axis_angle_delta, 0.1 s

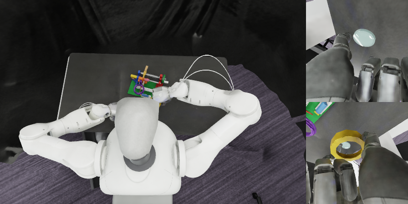R 317 -79 184, 11 19 -97, -3 -98 -20, 72, tips -49 -59 201, -46 -144 198, -17 -77 100, 3 -78 93, 23 -84 83. L 257 123 41, -17 -19 -97, 76 -65 0, 72, tips -54 56 201, -53 140 201, -20 75 101, 1 77 96, 18 80 85. Camera -9 -42 1240, 30 -2 -95, -2 -100 1

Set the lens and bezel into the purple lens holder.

right position: 0.0 0.0 0.0; gripper: 2.8; thumb: 0.0 0.1 0.0; index: 0.0 0.1 0.0
left position: 0.0 0.0 -0.3; rotation: -0.09 0.40 0.91 0.1; gripper: 7.4; thumb: 0.0 0.0 0.0; index: 0.0 -0.1 0.0; ring: 0.0 0.0 0.0; little: 0.0 0.0 0.0
